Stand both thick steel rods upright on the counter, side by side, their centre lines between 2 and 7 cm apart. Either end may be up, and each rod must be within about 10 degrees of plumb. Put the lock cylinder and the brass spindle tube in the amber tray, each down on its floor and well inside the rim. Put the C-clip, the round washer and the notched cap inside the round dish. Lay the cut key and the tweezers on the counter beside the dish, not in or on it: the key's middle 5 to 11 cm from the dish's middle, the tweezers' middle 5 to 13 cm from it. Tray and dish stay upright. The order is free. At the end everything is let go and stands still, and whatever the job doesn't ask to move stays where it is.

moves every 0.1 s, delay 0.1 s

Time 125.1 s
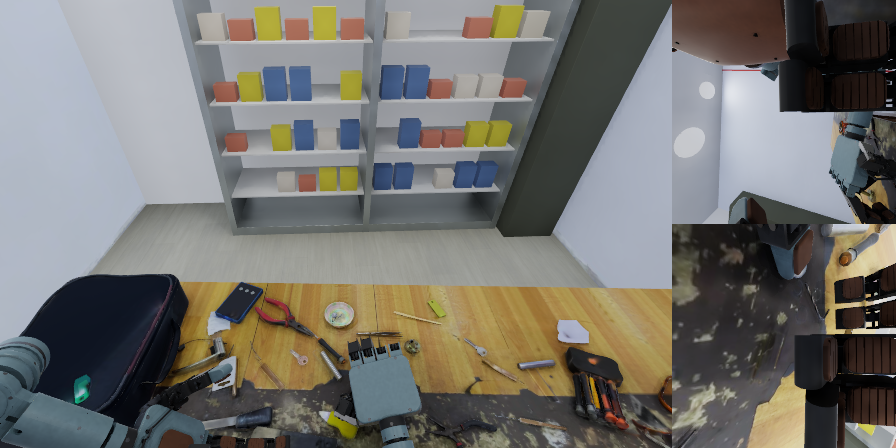C537 R512662334506596527476528407042e580619267 L467618298576438523565565461147e350594265 E500537

R497500501
hold
hold
hold
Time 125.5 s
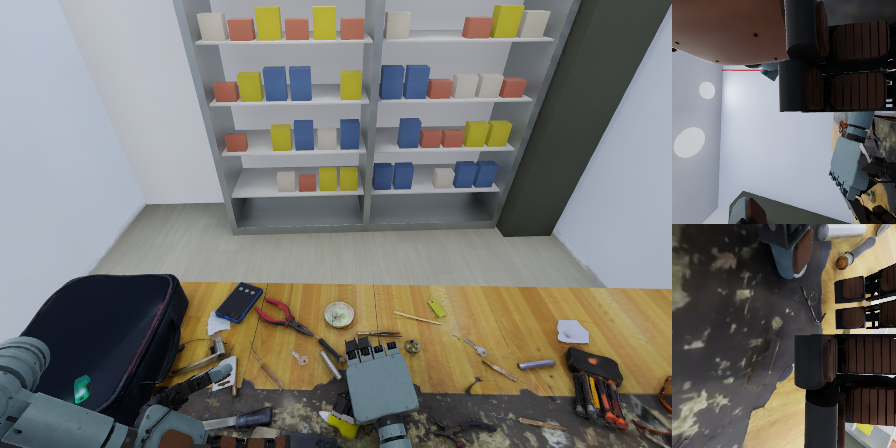C537 R511662334506596528477528407042e580618268 L467618298576438523565565461147e350594265 E500537

R498501504500497500500
R496501508500494500500
R497500515500489500500
R498500520500486500500
R502500522500488499500
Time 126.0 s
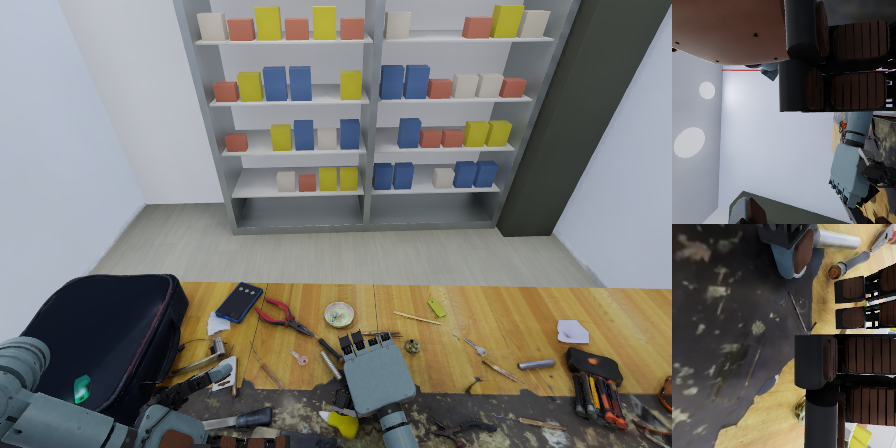C537 R508662339500596528492527404042e585617273 L467618298576438523565565461147e350594265 E500537

R503500524501489499500
R505500524501494499500
R506500523
R505500520500505500500
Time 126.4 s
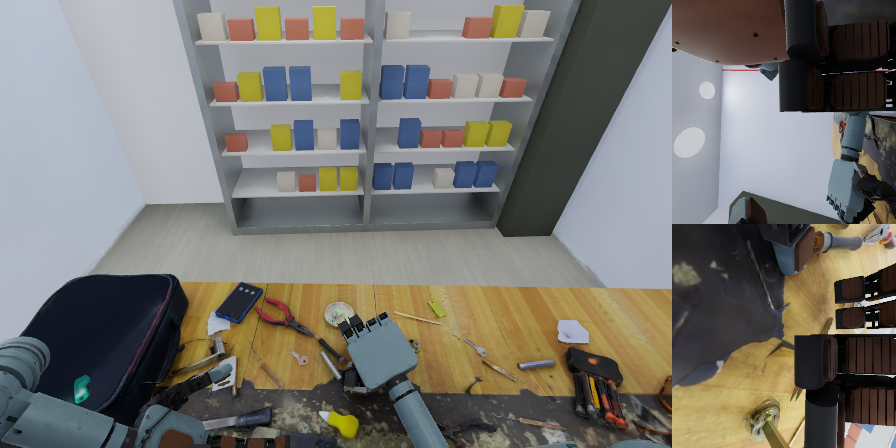C537 R509662349499596528502528404042e588614279 L467618298576438523565565461147e350594265 E500537

R507500520500510500500
R505500514500510500500
R502500509500510500500
R502500507500507500500
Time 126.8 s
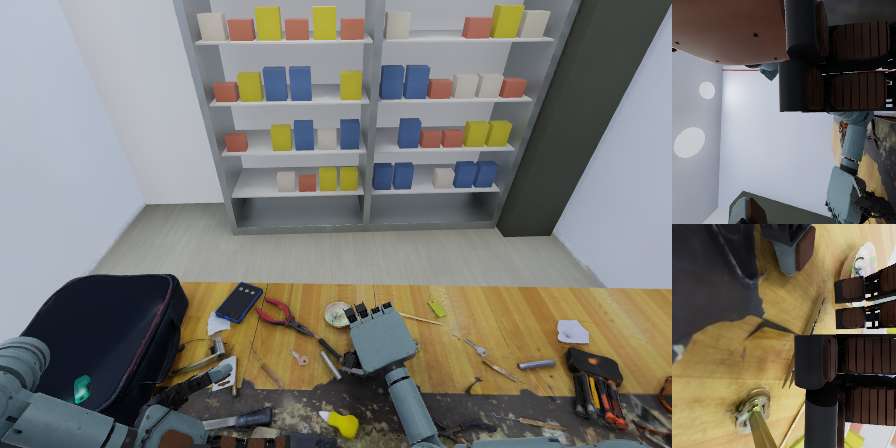C537 R512662356504596528487529405041e583613278 L467618298576438523565565461147e350594265 E500537

R501500504500504500500
hold
hold
hold
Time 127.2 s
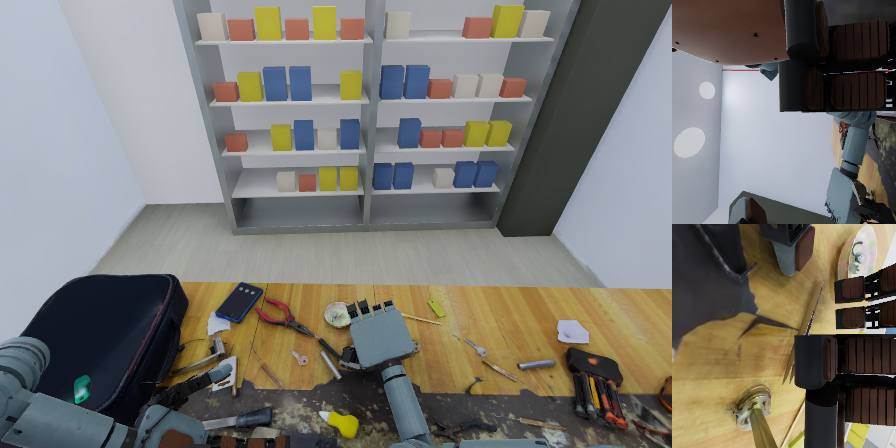C537 R513662357505596528484529406042e579613277 L467618298576438523565565461147e350594265 E500537

hold
R500498500
R500496500
R499488500
R500482500
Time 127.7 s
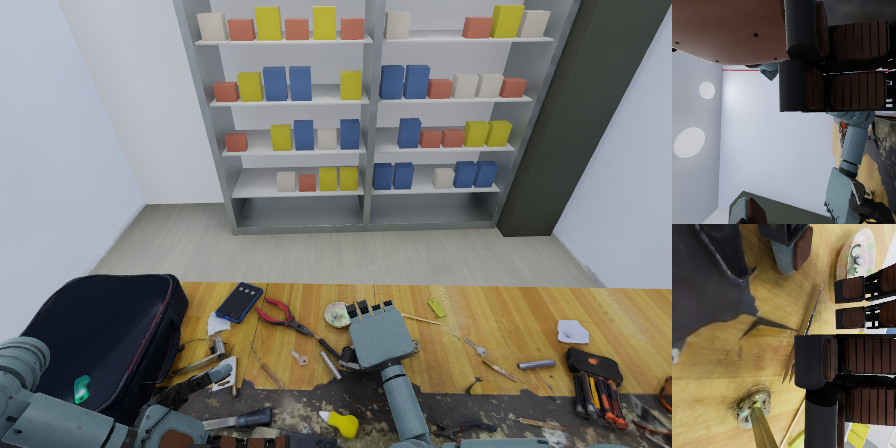C537 R512660356505596528484528405044e581612278 L467618298576438523565565461147e350594265 E500537

R494489496498496501481
R489497492496492502481
R481499487494487502500
R475498482492482502500
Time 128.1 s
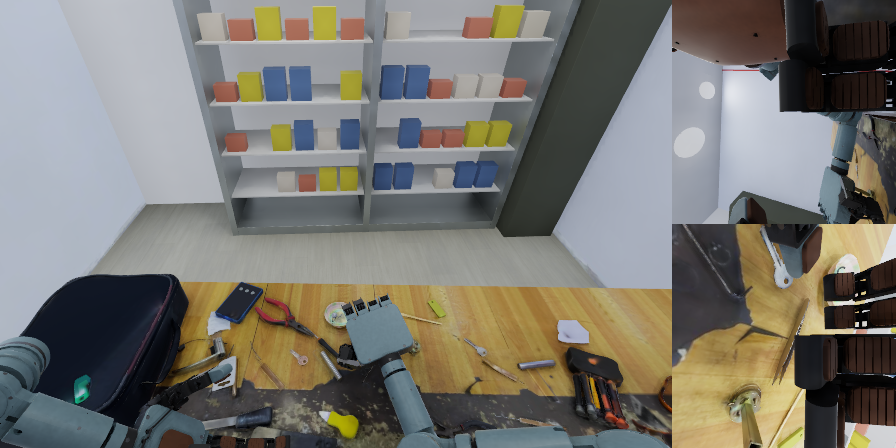C537 R507657353500598522495522403023e587611282 L467618298576438523565565461147e350594265 E500537

R473498481492480502500
R474498482493481502500
R479498485494484501500
R483498489495487500500
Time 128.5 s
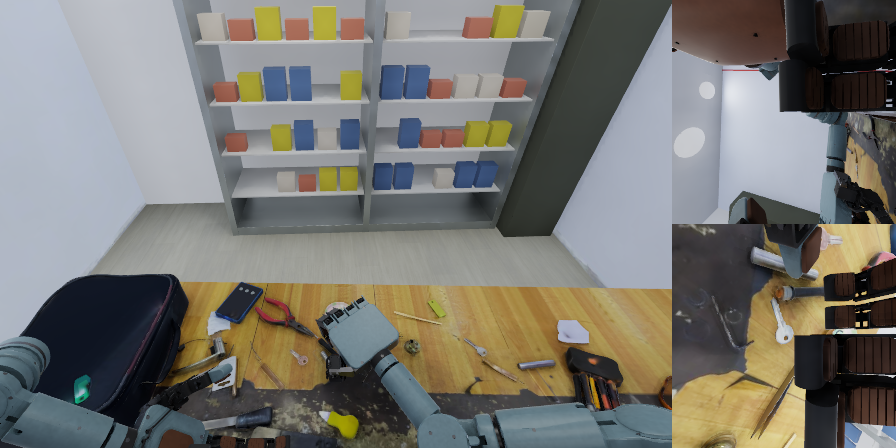C537 R496656344493599509523511403024e593607287 L467618298576438523565565461147e350594265 E500537

R489499493497492500500
R494499496499496500500
R497500498
hold
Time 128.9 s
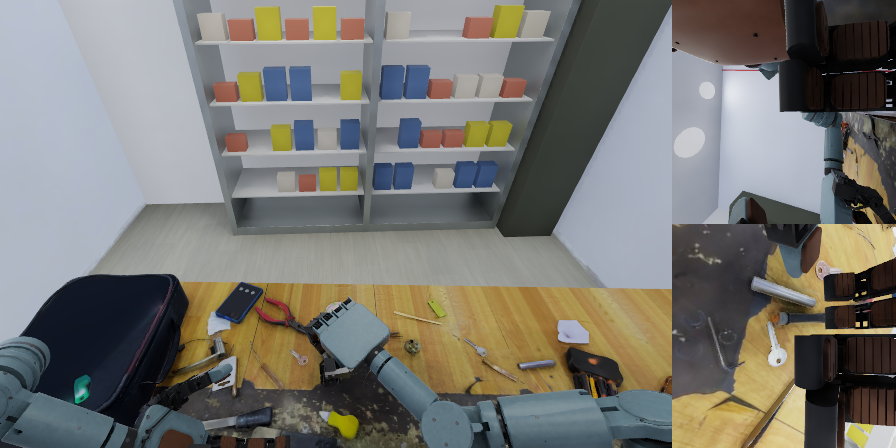C537 R493656342492600506530508405024e594605289 L467618298576438523565565461147e350594265 E500537

hold
hold
R502504502
R505507504500499500500
R506509504
